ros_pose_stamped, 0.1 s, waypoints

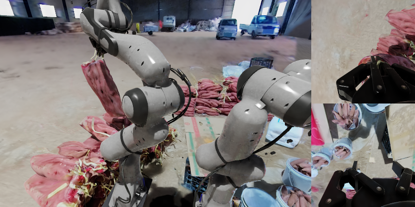R 375 -631 347, 34 -8 -94, 20 98 -1, 89. L 270 494 736, 36 53 -77, 14 -84 -52, 9. Camera -520 -73 883, 86 25 -45, 28 -96 0
right_pose: {position: {x: 0.3748, y: -0.6311, z: 0.3474}, orientation: {x: 0.100, y: 0.979, z: -0.021, w: 0.174}}
right_gripper: {position: 0.0885}
left_pose: {position: {x: 0.2701, y: 0.4939, z: 0.7364}, orientation: {x: -0.939, y: -0.016, z: -0.198, w: 0.280}}
left_gripper: {position: 0.0090}

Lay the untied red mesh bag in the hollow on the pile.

right_pose: {position: {x: 0.3747, y: -0.6316, z: 0.3476}, orientation: {x: 0.095, y: 0.979, z: -0.020, w: 0.179}}
left_pose: {position: {x: 0.2089, y: 0.5365, z: 0.7314}, orientation: {x: -0.936, y: -0.063, z: -0.166, w: 0.304}}
left_gripper: {position: 0.0001}
